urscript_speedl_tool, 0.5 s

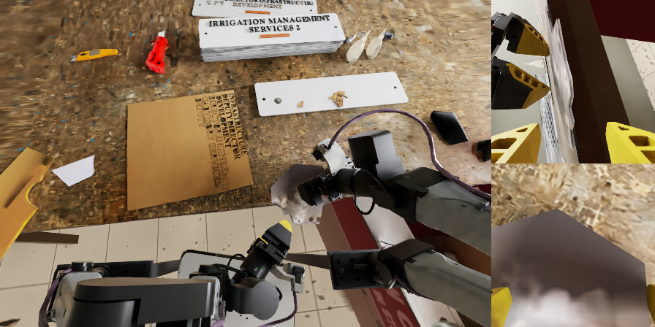R 198 544 173, -37 87 33, 84 15 53, 94. L 101 555 50, 60 25 76, -17 97 -19, 46. Camera 564, 2 93 37, 100 -2 0

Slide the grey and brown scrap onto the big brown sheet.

speedl(in_tool([0.047, 0.030, -0.077, 0.01, -0.02, 0.00]), a=5) # right
rq_move(0) # right
speedl(in_tool([-0.002, -0.021, 0.076, 0.00, 0.00, -0.01]), a=5) # left
rq_move(150) # left
